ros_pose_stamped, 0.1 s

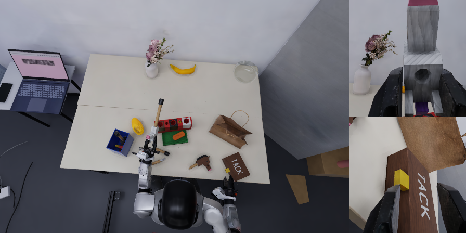R 136 -260 73, 98 -3 -22, 18 -47 86, 34. L 291 145 224, 89 -16 43, -26 -95 19, 26. Camera 66 27 1124, 35 2 -93, 8 -100 1
right_pose: {position: {x: 0.1363, y: -0.2603, z: 0.0730}, orientation: {x: 0.674, y: 0.394, z: 0.531, w: 0.330}}
right_gripper: {position: 0.0339}
left_pose: {position: {x: 0.2914, y: 0.1451, z: 0.2244}, orientation: {x: 0.533, y: 0.009, z: 0.830, w: 0.163}}
left_gripper: {position: 0.0259}

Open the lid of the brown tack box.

right_pose: {position: {x: 0.1270, y: -0.2656, z: 0.0630}, orientation: {x: 0.670, y: 0.414, z: 0.504, w: 0.354}}
right_gripper: {position: 0.0347}
left_pose: {position: {x: 0.2950, y: 0.1512, z: 0.2188}, orientation: {x: 0.539, y: 0.013, z: 0.827, w: 0.159}}
left_gripper: {position: 0.0000}
